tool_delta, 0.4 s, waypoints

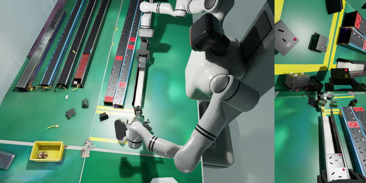R 32 944 809, -7 82 -57, -99 0 13, 61. L 8 937 419, 5 75 66, -11 -66 75, 48. Camera 1014, 0 86 51, 100 0 0

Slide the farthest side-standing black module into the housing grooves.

R500500500500500500460 L497500501500500588456
